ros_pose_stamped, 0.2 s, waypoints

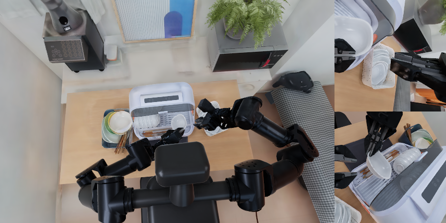R 314 -138 264, 15 56 -82, 82 -53 -21, 19. L 298 -53 208, 51 -68 -52, -85 -47 -22, 4. Camera 44 30 1294, 32 -2 -95, -9 -100 -2
right_pose: {position: {x: 0.3139, y: -0.1384, z: 0.2640}, orientation: {x: -0.852, y: -0.427, z: -0.203, w: 0.226}}
right_gripper: {position: 0.0192}
left_pose: {position: {x: 0.2978, y: -0.0534, z: 0.2077}, orientation: {x: 0.723, y: -0.488, z: 0.462, w: 0.160}}
left_gripper: {position: 0.0041}

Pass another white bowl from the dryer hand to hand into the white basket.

right_pose: {position: {x: 0.3142, y: -0.1391, z: 0.2645}, orientation: {x: -0.852, y: -0.426, z: -0.203, w: 0.226}}
right_gripper: {position: 0.0204}
left_pose: {position: {x: 0.2816, y: -0.0630, z: 0.2024}, orientation: {x: 0.651, y: -0.587, z: 0.468, w: 0.111}}
left_gripper: {position: 0.0000}
